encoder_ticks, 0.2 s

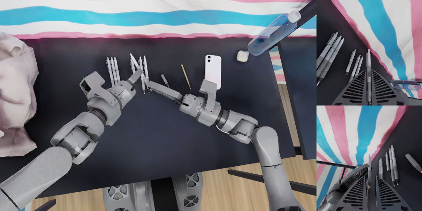R joints -59 -19 -7 -79 89 -53 10, 460 18 90, 54 83 -14, 8 -21 -97, 26. L joints -10 61 112 -109 -154 -10 7, 510 63 95, 65 -54 -53, 22 -53 82, 9. Base. Camera 259 126 779, 18 -17 -97, -13 -98 14
1372,1837,1967,1149,3062,1442,2160,26,1933,2744,3326,813,295,1939,2124,9,0,0,2048

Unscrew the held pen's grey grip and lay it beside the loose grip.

1391,1851,1954,1171,3049,1454,2164,28,1933,2744,3326,813,295,1939,2124,0,0,0,2048
